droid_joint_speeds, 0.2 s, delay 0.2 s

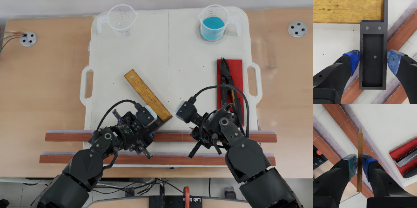R joints 21 16 -35 79 21 25 -75, 277 -72 86, 12 16 -98, 81 -58 0, 6. L joints -18 -28 43 70 -24 -21 31, 295 82 55, 35 -42 -84, -77 -63 -1, 38. Camera 134 -7 887, 27 7 -96, 1 -100 -7

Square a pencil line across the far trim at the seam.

[0.07, 0.06, -0.14, 0.01, 0.09, -0.10, 0.02, 1.00, -0.14, -0.15, 0.24, -0.02, 0.25, -0.56, -0.34, 1.00]
